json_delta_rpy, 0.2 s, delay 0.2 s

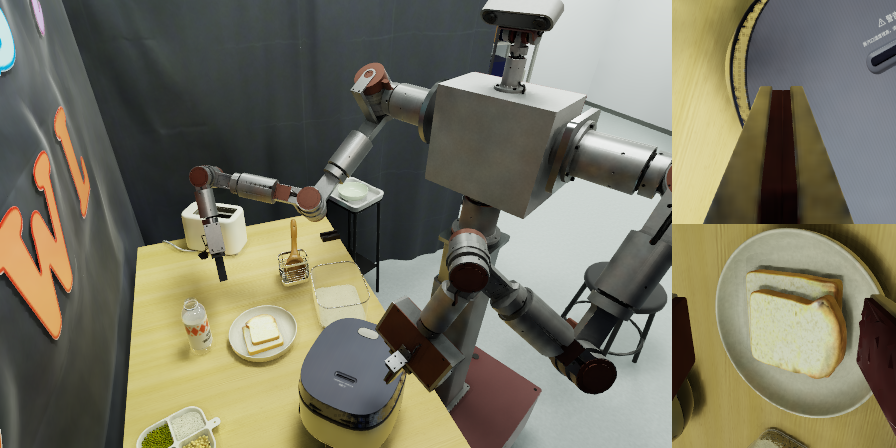R 566 -478 205, 20 49 -85, -32 -78 -53, 50. L 525 125 296, 23 -26 -94, -9 -97 24, 0. Base. Camera 951 409 1010, -57 -60 -56, -72 69 0

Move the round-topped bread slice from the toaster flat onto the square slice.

{"done": true}
